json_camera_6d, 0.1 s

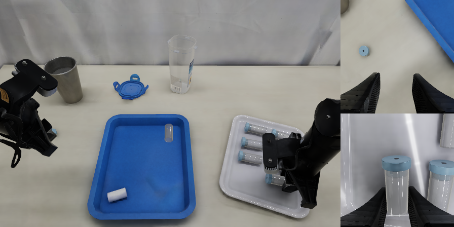R 263 155 523, -3 68 73, 22 -71 67, 22. L -252 33 453, 1 32 95, 77 60 -22, 36. Camera 506, 1 -68 -73
{"right": {"position": [0.263, 0.155, 0.523], "rotation": [-0.976, -0.180, 0.125, 0.217, -0.709, 0.672], "gripper": 0.022}, "left": {"position": [-0.252, 0.033, 0.453], "rotation": [0.636, -0.733, 0.242, 0.772, 0.598, -0.217], "gripper": 0.036}}

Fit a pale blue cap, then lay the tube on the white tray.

{"right": {"position": [0.262, 0.159, 0.522], "rotation": [-0.976, -0.178, 0.123, 0.214, -0.698, 0.683], "gripper": 0.000}, "left": {"position": [-0.256, 0.034, 0.451], "rotation": [0.639, -0.725, 0.257, 0.769, 0.602, -0.216], "gripper": 0.036}}
